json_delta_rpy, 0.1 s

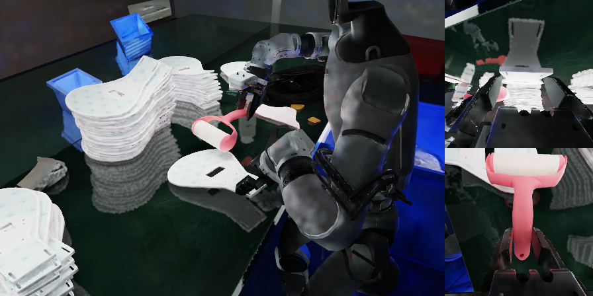R 229 -206 85, 26 40 -88, 81 -58 -2, 27. L 185 45 54, 48 -34 -81, 55 83 -2, 69. Camera 146 632 521, 14 -83 -54, -99 -17 0

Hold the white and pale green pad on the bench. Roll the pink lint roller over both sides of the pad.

{"right": {"position": {"x": 0.6, "y": 1.4, "z": -4.8}, "grip": 0.27}, "left": {"position": {"x": -0.6, "y": 0.0, "z": -5.1}, "rotation": {"roll": 0.6, "pitch": 1.3, "yaw": 0.0}, "grip": 0.35}}
